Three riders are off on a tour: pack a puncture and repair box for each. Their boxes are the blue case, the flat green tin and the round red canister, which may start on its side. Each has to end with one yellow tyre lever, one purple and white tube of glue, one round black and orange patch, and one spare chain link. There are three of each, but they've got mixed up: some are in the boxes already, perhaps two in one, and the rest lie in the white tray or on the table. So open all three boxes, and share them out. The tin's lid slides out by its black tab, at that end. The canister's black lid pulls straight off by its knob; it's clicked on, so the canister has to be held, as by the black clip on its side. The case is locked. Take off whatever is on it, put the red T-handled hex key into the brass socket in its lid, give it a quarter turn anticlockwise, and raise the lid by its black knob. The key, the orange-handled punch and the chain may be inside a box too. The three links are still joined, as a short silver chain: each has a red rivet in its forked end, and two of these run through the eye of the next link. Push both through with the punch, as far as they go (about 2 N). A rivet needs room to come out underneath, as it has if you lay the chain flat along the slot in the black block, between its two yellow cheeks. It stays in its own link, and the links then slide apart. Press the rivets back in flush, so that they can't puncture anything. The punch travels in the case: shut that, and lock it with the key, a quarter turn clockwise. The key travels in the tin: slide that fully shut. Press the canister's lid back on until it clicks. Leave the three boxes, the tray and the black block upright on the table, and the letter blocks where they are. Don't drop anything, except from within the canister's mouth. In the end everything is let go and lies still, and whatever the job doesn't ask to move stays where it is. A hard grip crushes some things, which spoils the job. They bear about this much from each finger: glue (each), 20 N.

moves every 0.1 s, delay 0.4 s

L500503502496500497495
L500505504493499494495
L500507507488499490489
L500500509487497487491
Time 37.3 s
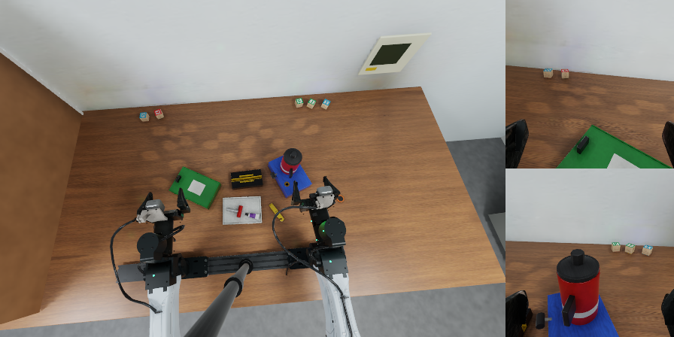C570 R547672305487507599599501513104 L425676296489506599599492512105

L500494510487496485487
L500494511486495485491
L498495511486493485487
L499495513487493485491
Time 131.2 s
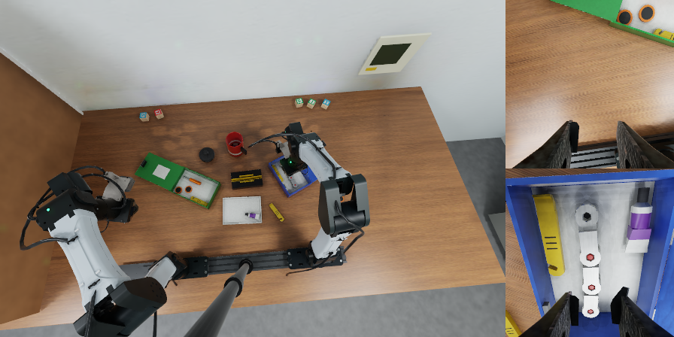C570 R538709326499600501590501544037 L400672280502598521599500488036

R500504494498497499500
R500503494498497499500
R500503494498497499500
R500503494498497499500
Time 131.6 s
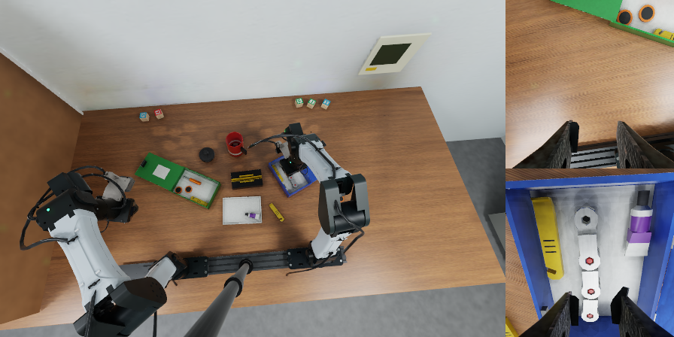C570 R538710326499600502590500544037 L400672280502598521599500488036

R500502496
R500501497
hold
hold
hold
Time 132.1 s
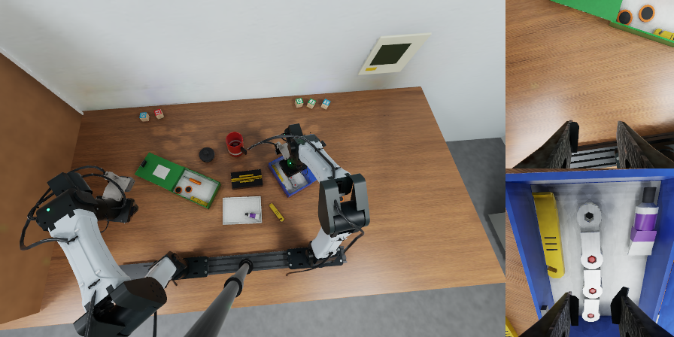C570 R538711325499600501589501546037 L400672280502598521599500488036

hold
R501508498500499499500
R501514496500498499500
R501513495
R501512498
R500510502
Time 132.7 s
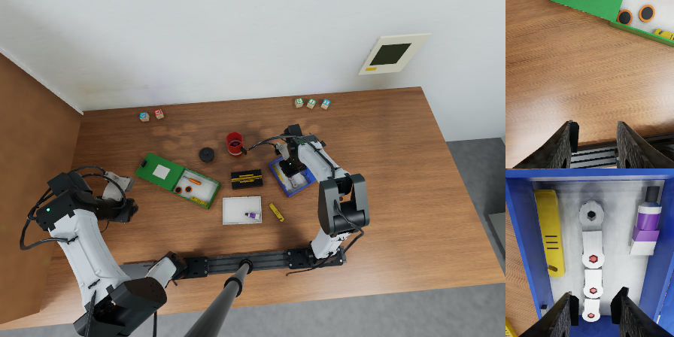C570 R538711324500600500588500547037 L400672280502598521599500488036

R500511502
R500510501
R500507501
R500507503
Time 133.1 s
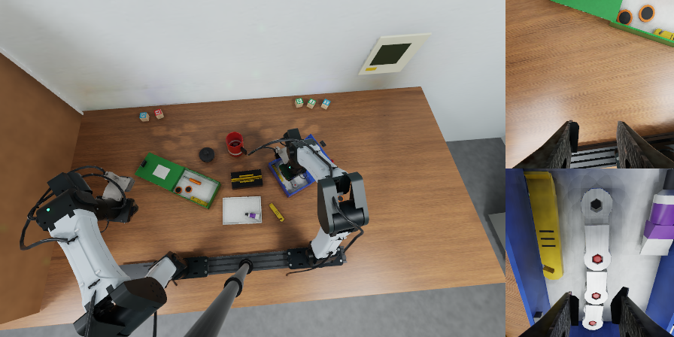C570 R538716323501600499588500548037 L400672280502598521599500488036

R500507505
R500507505
R500504504
R500501504
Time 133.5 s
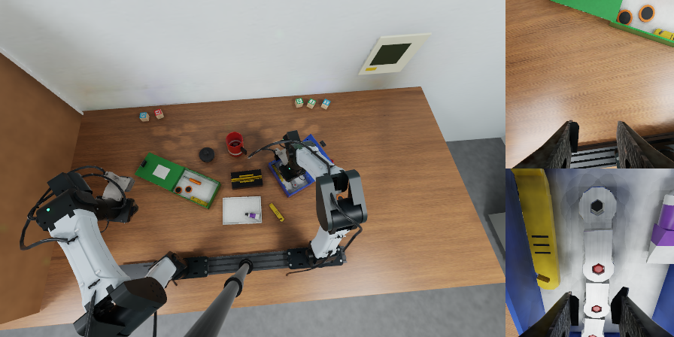C570 R538719322501600499588500548037 L400672280502598521599500488036

R500500504
R500500504
R500500504502500500495
R500500503501500500495
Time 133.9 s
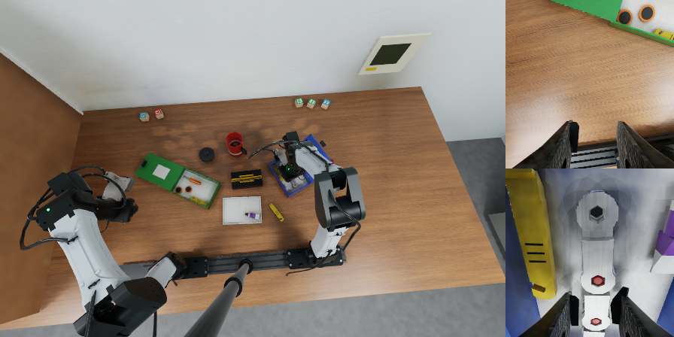C570 R538721323501600498588500548037 L400672280502598521599500488036

R500500502501500500490
R500500501500500500490
R500499501500500500490
R500499501500500500490
R500499501500500500490
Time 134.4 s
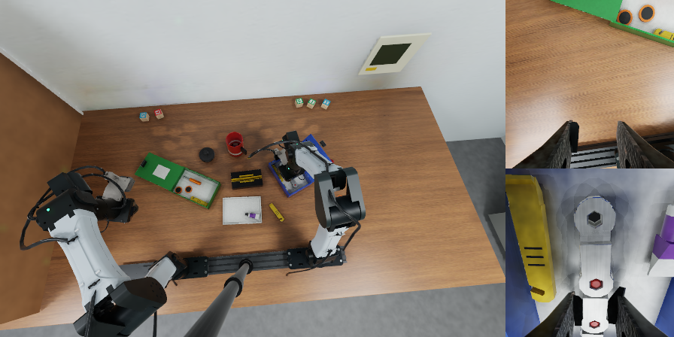C570 R538721323501600500588500548028 L400672280502598521599500488036

R500499501500500500490
R500499501501500500495
R500499501501500500495
R500499501500500500495
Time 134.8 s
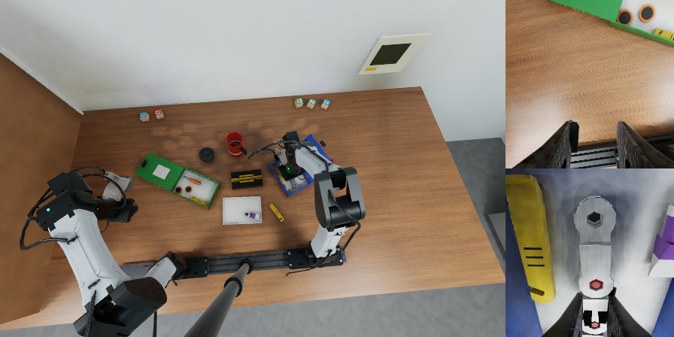C570 R538721323501600499587500548020 L400672280502598521599500488036

R500499501500500500505
hold
hold
R500496503
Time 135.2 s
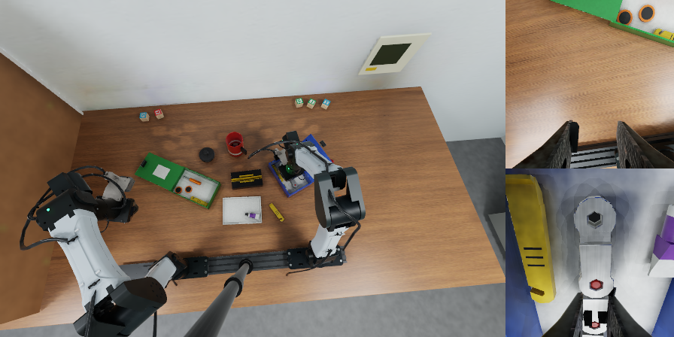C570 R538721323501600500587500548019 L400672280502598521599500488036

R499492505
R499480507
R499469508
R497457509502499501500
R494446512505498501500
R486453513507492502500
R479465511508487502500
R475479506506484502500
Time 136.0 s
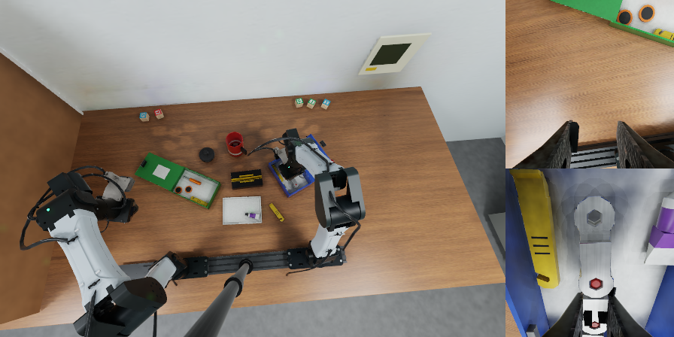C570 R539716322502600493587501549019 L400672280502598521599500488036

R475486502504483502500
R475487503504483502500
R475488503504482502500
R474489502503482502500
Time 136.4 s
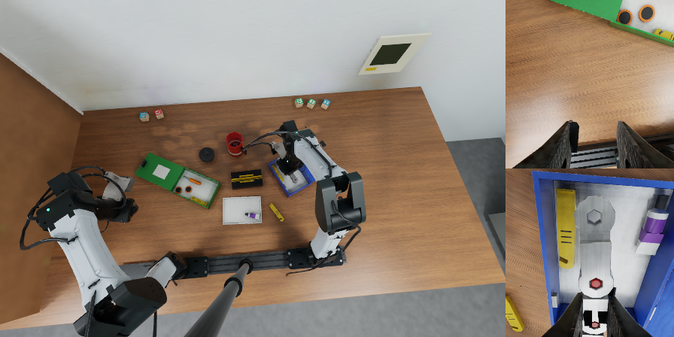C570 R533707324502600496582501558019 L400672280502598521599500488036

R475491502503482501500
R474493502502482501500
R475495501502482501500
R475497501501482501500
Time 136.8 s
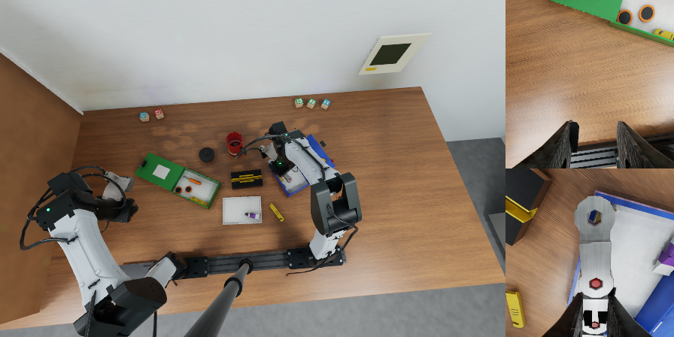C570 R526706323502600498570500572019 L400672280502598521599500488036

R476497501501482501500
R475497501501482501500
R475497500501482501500
R474497500501482501500
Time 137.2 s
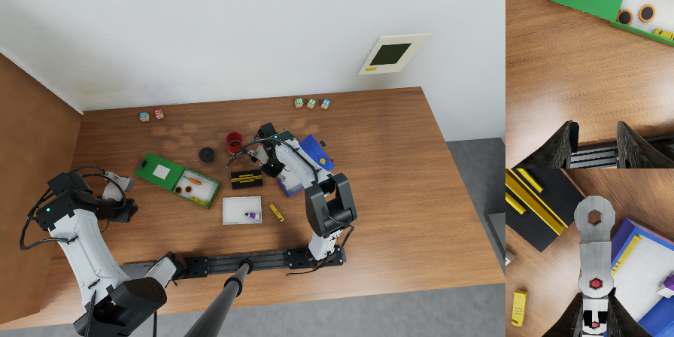C570 R518705322501600499555500584019 L400672280502598521599500488036

R475497500501482501500
R475496500501482501500
R475496500500482501500
R474496500501482501500
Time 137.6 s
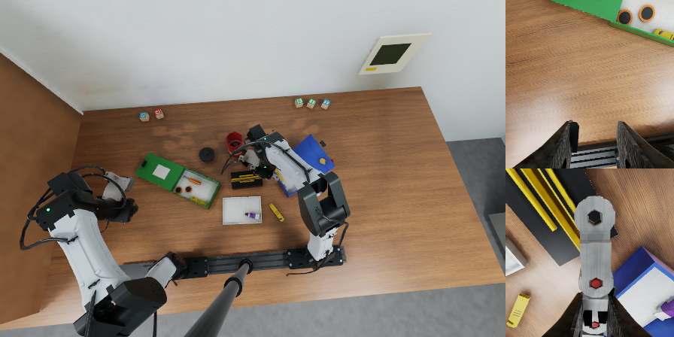C570 R510705321501600500538500592019 L400672280502598521599500488036

R474497500501482501500
R474497499501482501500
R475497500500482501500
R475498500500482501500
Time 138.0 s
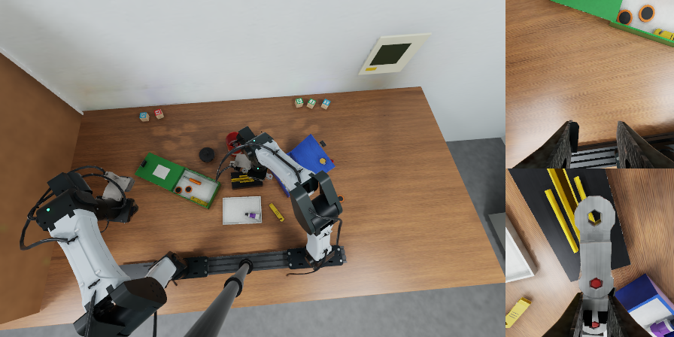C570 R502705320501600500520500598019 L400672280502598521599500488036

R477498500501483501500
R482498500501487501500
R488501500501491501500
R493504502501495501500
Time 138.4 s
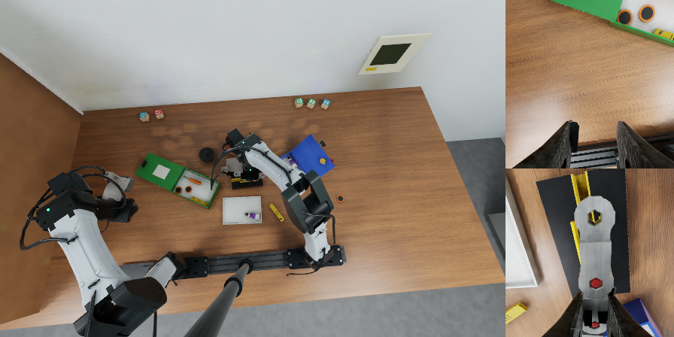C570 R494706320501600500502500600019 L400672280502598521599500488036

R495506502500497501500
R495508501
R495508501
R495508500
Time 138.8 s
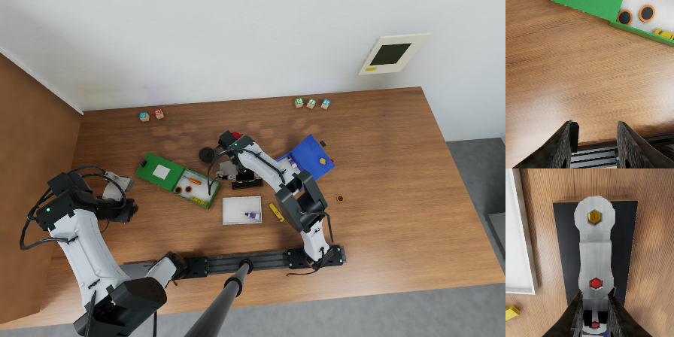C570 R491707319501600500491500600019 L400672280502598521599500488036

R496508499500498501500
R497506498
R499505496
R500505495
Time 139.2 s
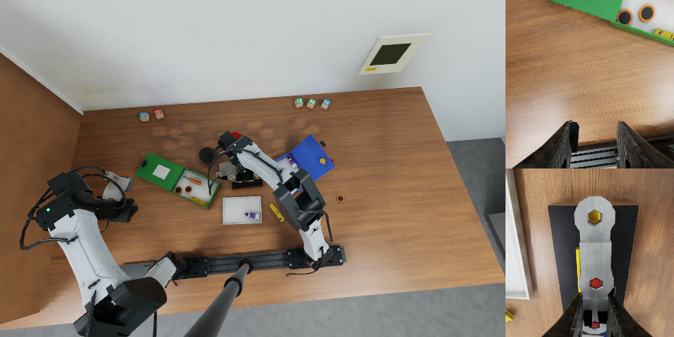C570 R490709320501600500490500599019 L400672280502598521599500488036

R500505495
R500505496
R500504496
R500503496
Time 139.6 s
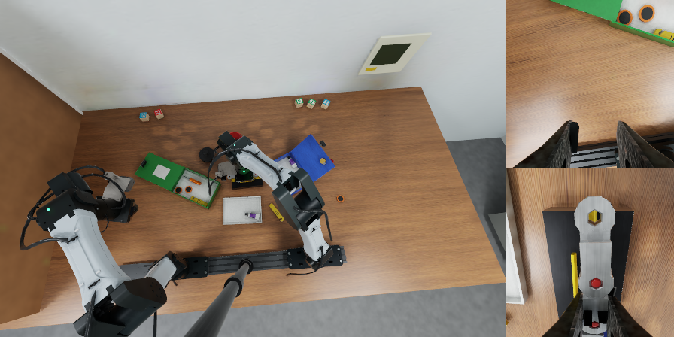C570 R489709320500600501489499599019 L400672280502598521599500488036

R499502497
R499501498
hold
hold
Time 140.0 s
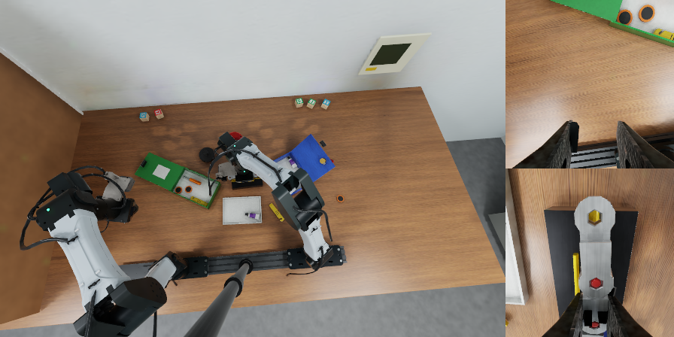C570 R490710319500600501488499599019 L400672280502598521599500488036

hold
R502503500
R504506500
R506507499
R505506501
R504506502
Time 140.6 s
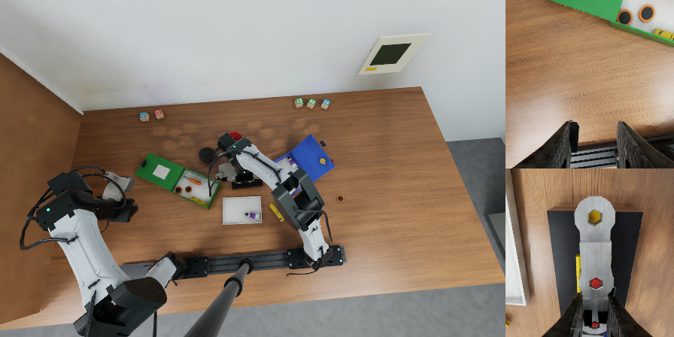C570 R489711319500600501488499599019 L400672280502598521599500488036

R503505503
R503504502
R503502502
R503501502
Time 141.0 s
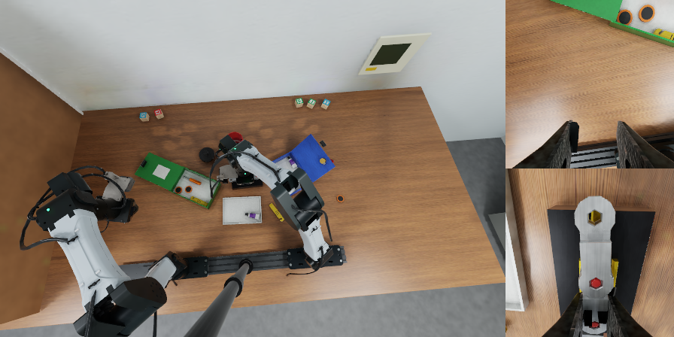C570 R490713319500600501487499599019 L400672280502598521599500488036

R502500502
R502500502
R503500502
R502500502
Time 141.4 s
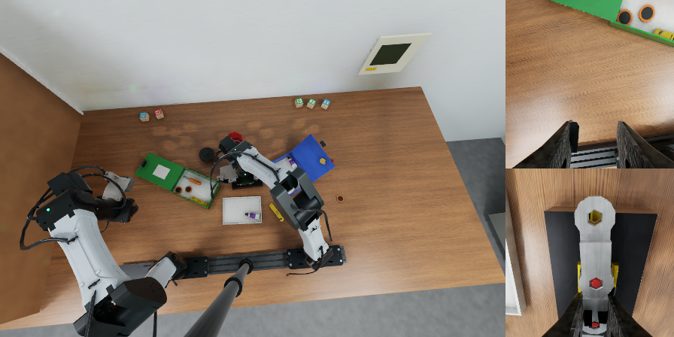C570 R490714319500600501487499599019 L400672280502598521599500488036

R502500501
R502500502
R502500501
R502500501
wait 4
R500502500
R500503501
R500505500
R500506500
R501505499
